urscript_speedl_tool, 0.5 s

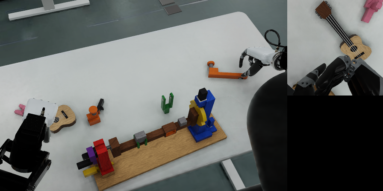R 338 819 688, -67 74 1, -3 -4 100, 31, tips -46 121 179, -51 175 197, -52 124 145, -72 130 134, -91 136 124. L -268 779 442, 14 99 8, 3 -9 100, 40, tips 51 107 186, 54 183 196, 55 125 144, 76 130 135, 96 133 126. Camera 858, 0 82 58, 100 0 0

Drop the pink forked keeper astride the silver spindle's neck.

speedl(in_tool([0.000, 0.000, 0.000, 0.00, 0.00, 0.00]), a=5) # right
rq_move(176) # right
set_thumb([0.000, 0.000, 0.000]) # right
set_index([0.000, 0.000, 0.000]) # right
set_middle([0.000, 0.000, 0.000]) # right
set_ring([0.000, 0.000, 0.000]) # right
set_little([0.000, 0.000, 0.000]) # right
speedl(in_tool([0.040, 0.031, 0.012, 0.05, 0.22, 0.14]), a=5) # left
rq_move(128) # left
set_thumb([0.000, 0.000, 0.000]) # left
set_index([0.000, 0.000, 0.000]) # left
set_middle([0.000, 0.000, 0.000]) # left
set_ring([0.000, 0.000, 0.000]) # left
set_little([0.000, 0.000, 0.000]) # left
